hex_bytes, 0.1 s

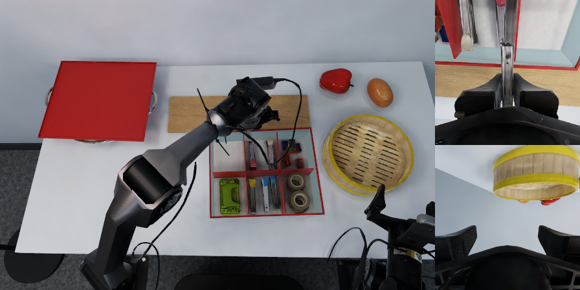R 377 698 152, 37 29 88, -92 1 38, 98. L 39 747 368, 2 98 21, -100 3 -6, 12. Camera 854, -5 92 38, 100 5 0

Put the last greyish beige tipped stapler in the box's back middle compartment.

80080080080080080001F89B7AB8117F381180FFFF
